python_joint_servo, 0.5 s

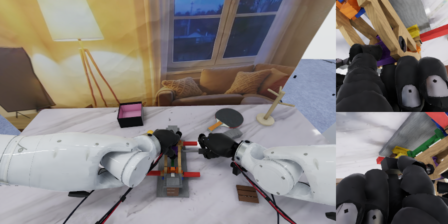R joints 1 -37 -49 -103 12 6 -30, 461 -136 126, 1 51 -86, -100 2 0, 13, tips -50 -118 188, -40 -138 195, -50 -116 104, -25 -109 113, -14 -106 107. L joints 10 -57 26 -102 -10 36 11, 463 -25 137, 0 -50 -87, 100 -3 2, 14, tips -16 125 205, -5 135 201, -23 116 122, -2 109 119, 11 106 112. Camera 164 -9 619, 72 1 -69, 0 -100 -2
right.servo_j([0.024, -0.651, -0.857, -1.795, 0.214, 0.103, -0.523])
right.gripper.move(0.013)
right.move_thumb(-0.050, -0.118, 0.188)
right.move_index(-0.040, -0.138, 0.195)
right.move_middle(-0.050, -0.116, 0.104)
right.move_ring(-0.025, -0.109, 0.113)
right.move_little(-0.014, -0.106, 0.107)
left.servo_j([0.181, -1.002, 0.446, -1.787, -0.175, 0.626, 0.184])
left.gripper.move(0.014)
left.move_thumb(-0.016, 0.125, 0.205)
left.move_index(-0.005, 0.135, 0.201)
left.move_middle(-0.023, 0.116, 0.122)
left.move_ring(-0.002, 0.109, 0.119)
left.move_little(0.011, 0.106, 0.112)

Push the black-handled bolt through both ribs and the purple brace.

right.servo_j([0.015, -0.676, -0.844, -1.801, 0.229, 0.128, -0.526])
right.gripper.move(0.000)
right.move_thumb(-0.051, -0.118, 0.188)
left.gripper.move(0.000)
left.move_index(-0.005, 0.135, 0.202)
left.move_little(0.011, 0.106, 0.111)
